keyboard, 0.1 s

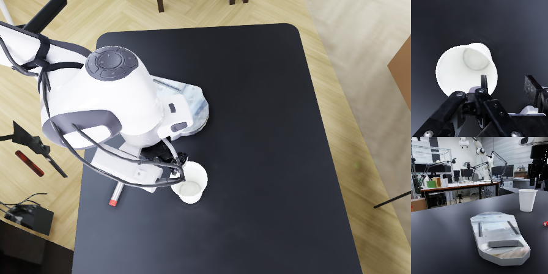R -93 696 272, 11 99 -6, -88 13 45, 49. Camera 836, 0 89 45, 100 0 0

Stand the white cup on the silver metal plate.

> x1
